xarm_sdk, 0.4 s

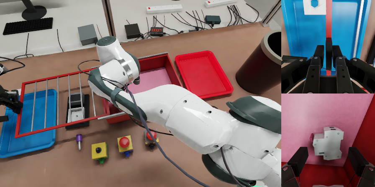R 517 11 64, -13 -3 -99, -95 -27 14, 82. L 554 495 149, 0 0 -100, 3 -100 0, 17. Camera 143 -7 790, 47 -10 -88, -22 -98 -1
right.set_servo_cartesian([517.5, 11.0, 64.0, 172.2, 0.2, -74.5])
right.set_gripper_position(848)
left.set_servo_cartesian([554.3, 495.3, 149.2, 179.9, 0.0, 1.9])
left.set_gripper_position(172)

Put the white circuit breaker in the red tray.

right.set_servo_cartesian([515.9, 10.4, 50.2, 171.9, 0.1, -74.5])
right.set_gripper_position(850)
left.set_servo_cartesian([554.4, 495.2, 149.2, 179.9, 0.0, 1.9])
left.set_gripper_position(167)
